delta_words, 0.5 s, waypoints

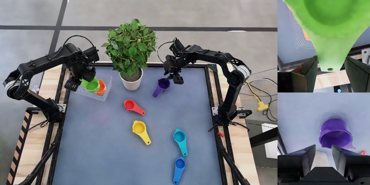R 172 959 560, -49 87 -12, 21 -2 -98, 31. L -308 870 485, -19 98 5, -29 -1 -96, 34. Camera 1035, 1 90 43, 100 -1 0

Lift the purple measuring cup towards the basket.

R left 23 down 36 near 3 tipaway 0 close 5 L right 11 down 59 away 38 tipaway 1 close 34
